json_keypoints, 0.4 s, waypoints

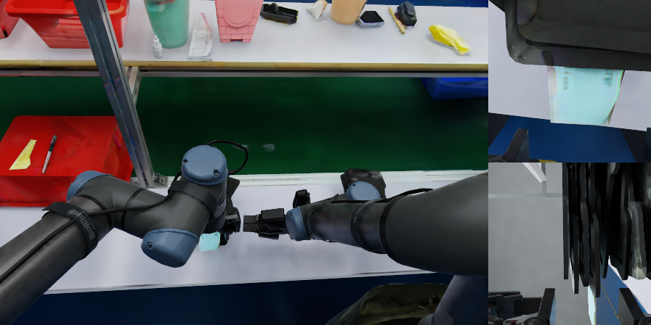R 370 -71 123, 7 100 -4, -1 -3 -100, 43. L 313 26 159, 0 0 -100, 16 -99 0, 77. Camera 1 4 904, 59 -8 -81, -5 -100 6
{"right": {"points": [362.0, -190.8, 127.5, 370.1, -70.0, 154.9, 369.7, -72.2, 91.6]}, "left": {"points": [313.8, 25.8, 279.1, 321.5, -22.3, 159.2, 305.5, 73.4, 159.1]}}

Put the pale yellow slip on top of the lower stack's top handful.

{"right": {"points": [370.5, -229.1, 161.7, 392.7, -112.9, 198.8, 380.2, -107.9, 137.4]}, "left": {"points": [316.5, 66.0, 323.1, 323.9, 25.5, 203.1, 308.2, 106.4, 203.1]}}
